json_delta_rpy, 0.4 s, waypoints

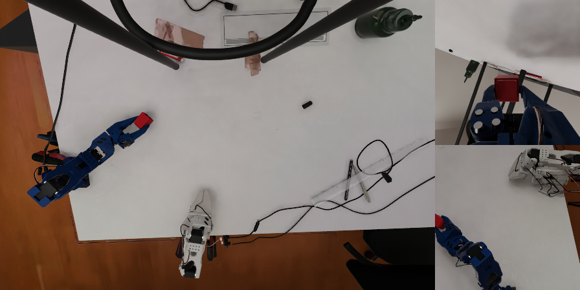R 229 172 58, 72 57 -40, -69 64 -33, 31. Camera 448 292 767, 0 -25 -97, 100 0 0

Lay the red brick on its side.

{"arm": {"position": {"x": -2.4, "y": -5.9, "z": -19.4}, "rotation": {"roll": 9.5, "pitch": 4.8, "yaw": -4.0}, "grip": 0.00}}
